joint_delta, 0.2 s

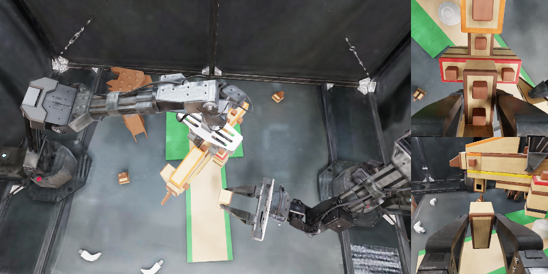R joints 36 4 56 51 -70 -23, -88 -65 168, 20 98 -2, 98 -20 1, 31. L joints 3 27 -39 -1 103 -57, 17 -6 232, -2 2 -100, -52 -85 0, 31. Camera -260 -17 867, 44 2 -90, 8 -100 1

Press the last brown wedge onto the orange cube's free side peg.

R498502492497499506469 L507502542502458393469
